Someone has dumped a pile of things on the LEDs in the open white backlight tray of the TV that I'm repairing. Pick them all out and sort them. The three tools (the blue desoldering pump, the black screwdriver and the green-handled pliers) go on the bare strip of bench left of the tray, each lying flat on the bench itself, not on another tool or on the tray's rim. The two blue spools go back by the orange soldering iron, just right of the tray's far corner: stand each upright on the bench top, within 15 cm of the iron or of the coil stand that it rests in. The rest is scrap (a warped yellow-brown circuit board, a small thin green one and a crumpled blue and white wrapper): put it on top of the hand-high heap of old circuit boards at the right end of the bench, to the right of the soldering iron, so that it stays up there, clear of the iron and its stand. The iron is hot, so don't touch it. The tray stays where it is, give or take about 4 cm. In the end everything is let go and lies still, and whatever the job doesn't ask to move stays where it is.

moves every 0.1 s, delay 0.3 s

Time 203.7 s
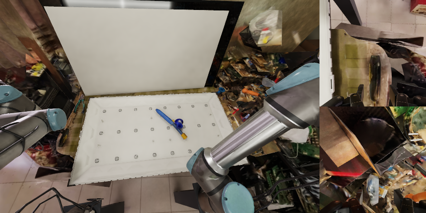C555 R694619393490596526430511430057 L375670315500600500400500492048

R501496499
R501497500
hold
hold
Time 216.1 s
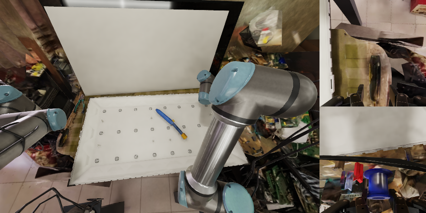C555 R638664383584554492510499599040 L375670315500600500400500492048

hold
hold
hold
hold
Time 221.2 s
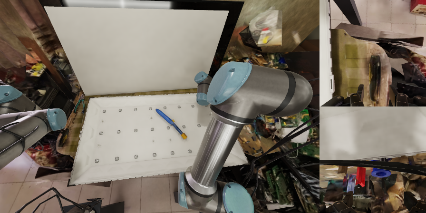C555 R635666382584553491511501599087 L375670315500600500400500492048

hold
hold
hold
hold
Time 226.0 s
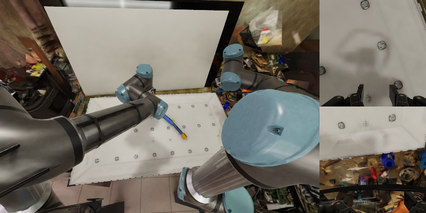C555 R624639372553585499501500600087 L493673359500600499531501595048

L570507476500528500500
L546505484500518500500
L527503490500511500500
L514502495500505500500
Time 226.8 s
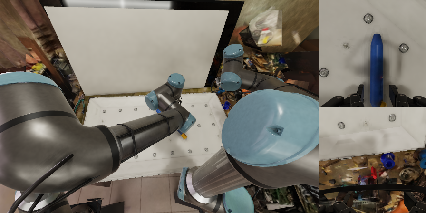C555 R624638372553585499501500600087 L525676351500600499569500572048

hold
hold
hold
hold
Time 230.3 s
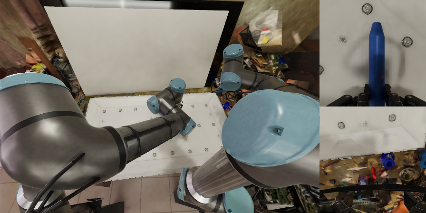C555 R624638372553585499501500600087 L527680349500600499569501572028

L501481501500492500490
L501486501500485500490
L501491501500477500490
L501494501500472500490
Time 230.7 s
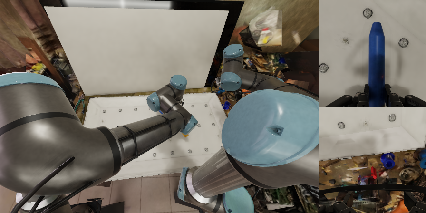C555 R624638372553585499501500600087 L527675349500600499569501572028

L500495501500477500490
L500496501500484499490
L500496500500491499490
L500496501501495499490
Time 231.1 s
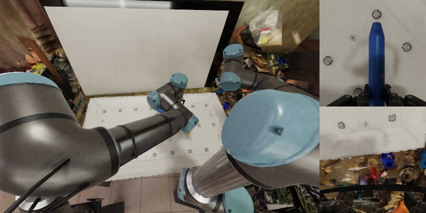C555 R624638372553585499501500600087 L527674349500600499557501582028

L500497501
L500498500
L500498500
hold
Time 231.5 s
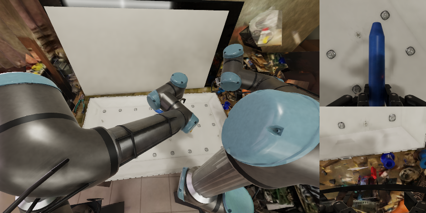C555 R624638372553585499501500600087 L528673349500600499548501588028

hold
L496499502500499500490
L484498505499494500490
L465497511499487500490
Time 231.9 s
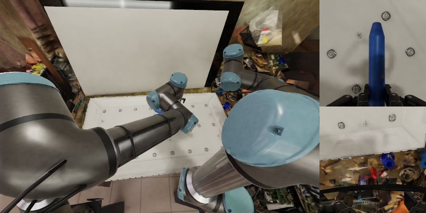C555 R624638372553585499501500600087 L527673349501600500547500588028

L440496517499477500490
L415494521499467500490
L391493522500457501490
L370492519500449501490
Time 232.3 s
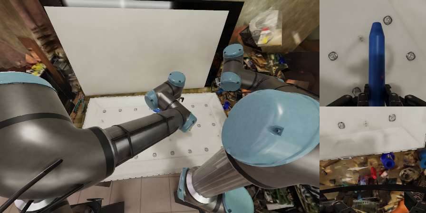C555 R624638372553585499501500600087 L524672350501600500543500590028

L395494513500459501490
L383494507500454500490
L372495499500448500490
L396496497500458500490
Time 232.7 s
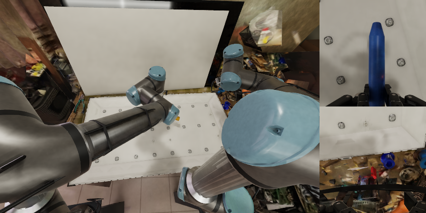C555 R624638372553585499501500600087 L500670355500600500511500599028

L381497488500451500490
L371498478500445500490
L396499479500456500490
L385500469499449500490
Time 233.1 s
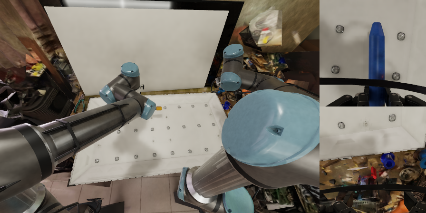C555 R624638372553585499501500600087 L472669356500600500473500596028

L380501458499445500490
L405501464499456500490
L399502454500451500490
L400504445500449500490
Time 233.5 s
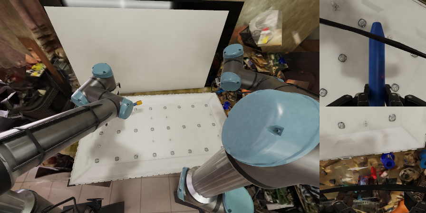C555 R624638372553585499501500600087 L444668350500600500436500577028

L398506436500445500490
L401507430500444500490
L411507430500447500490
L426507435500453500490
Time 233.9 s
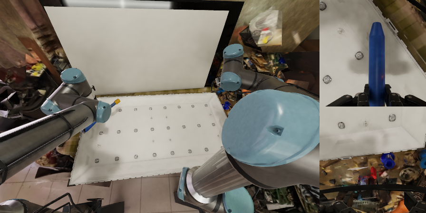C555 R624638372553585499501500600087 L419668339500600500411500545028

L442507445500462500490
L460506458499472500490
L475504473499482500490
L486503484499490500490
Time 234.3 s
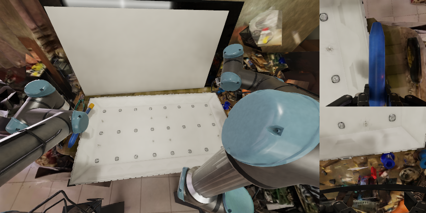C555 R624638372553585499501500600087 L398670323500600500400500502028

L493501492500495500490
L496501496
L498501498
hold
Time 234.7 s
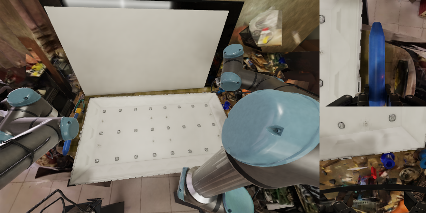C555 R624638372553585499501500600087 L390671315500600500401500483028

hold
hold
hold
hold
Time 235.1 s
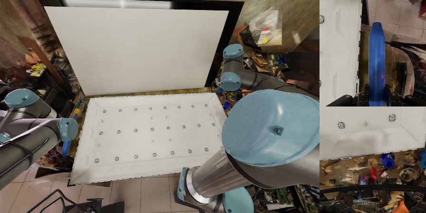C555 R624638372553585499501500600087 L389671314500600500402500482028

L501506500
L501512500
L501513500
L501517500
L501519500
L501517500
L501519500
L501520500
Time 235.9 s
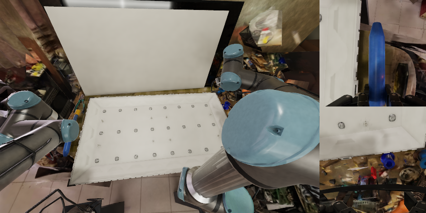C555 R624638372553585499501500600087 L389674314500600500402500482028

L501516500
L501515500
L501514500
L501514500
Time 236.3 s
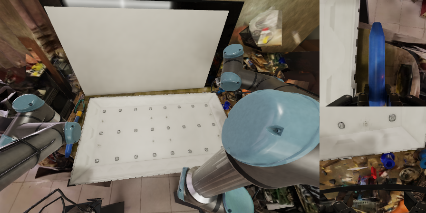C555 R624638372553585499501500600087 L389679314500600500402500482028

L501515500
L501512500500500500514
L500508500500500500509
L500505500500500500509
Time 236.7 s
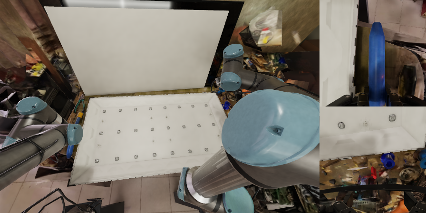C555 R624638372553585499501500600087 L390682314500600500402500482028

L500502500500500500509
hold
hold
hold
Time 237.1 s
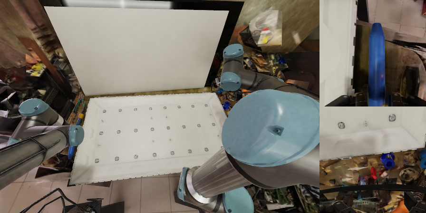C555 R624638372553585499501500600087 L390684314500600500402500482035

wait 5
L500494500
L500488500
L500482500
L500478501
L500476501
L500475501
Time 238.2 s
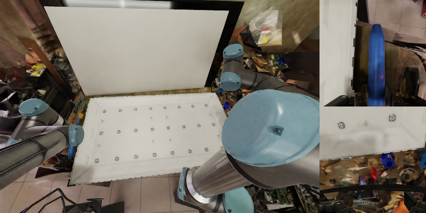C555 R624638372553585499501500600087 L390684313500600500402500482037

L500474501
L500474502
L500474502500500500540
L500474502500500500540
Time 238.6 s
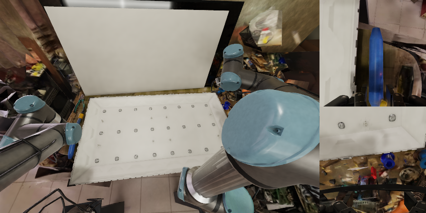C555 R624638372553585499501500600087 L390679313500600500402500482037

L500479501500500500540
L500484501500500500540
L500490501500500500536
L500494501500500500521
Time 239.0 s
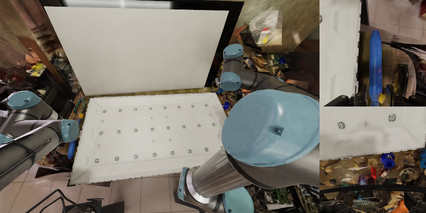C555 R624638372553585499501500600087 L390673314500600500402500482044

L500496501501500500511
L500497502501500500510
L500498502
hold
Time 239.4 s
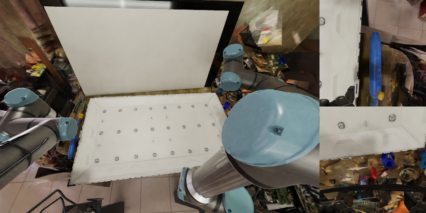C555 R624638372553585499501500600087 L390670313500600499402500482082

hold
hold
hold
hold
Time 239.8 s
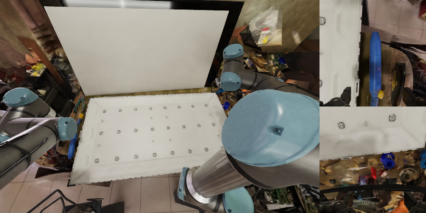C555 R624638372553585499501500600087 L390670314500600500402500482087

L500492501
L500471504
L500442505
L500415503
L500403498
L501412494
L501436493
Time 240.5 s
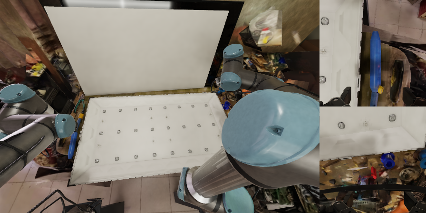C555 R624638372553585499501500600087 L389663315500600500402500482087

L501460494
L501479496
L500490498
L500496499
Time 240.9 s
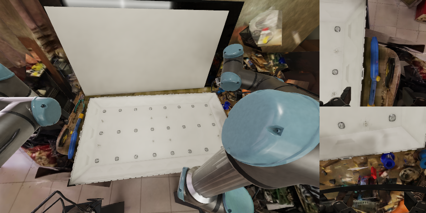C555 R624638372553585499501500600087 L390643315500600500402500482087

hold
L500503500
L500504501
L500504501
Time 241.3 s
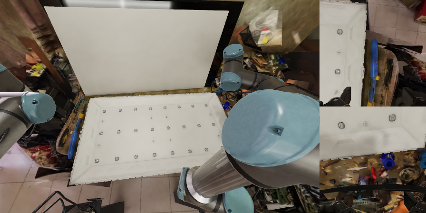C555 R624638372553585499501500600087 L390638314500600500402500482087

L500504500
L500504500
L500502500
L500501500
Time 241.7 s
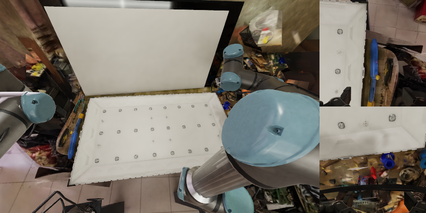C555 R624638372553585499501500600087 L390638314500600500402500482087

hold
hold
hold
hold
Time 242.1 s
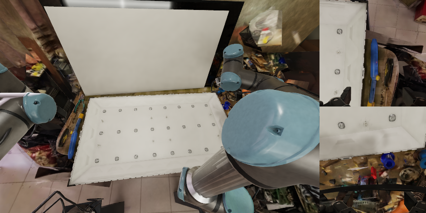C555 R624638372553585499501500600087 L390639314500600500402500482087

hold
hold
hold
hold
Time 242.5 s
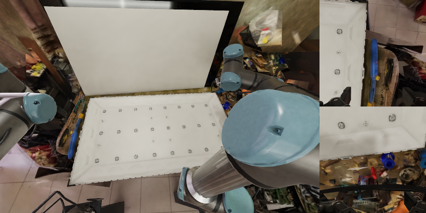C555 R624638372553585499501500600087 L390639314500600500402500482087

hold
hold
hold
hold
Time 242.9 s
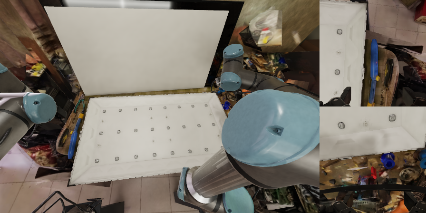C555 R624638372553585499501500600087 L390639314500600500402500482087

hold
hold
hold
hold
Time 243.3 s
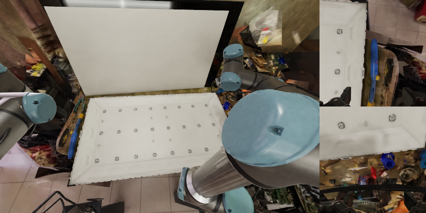C555 R624638372553585499501500600087 L390639314500600500402500482087

done
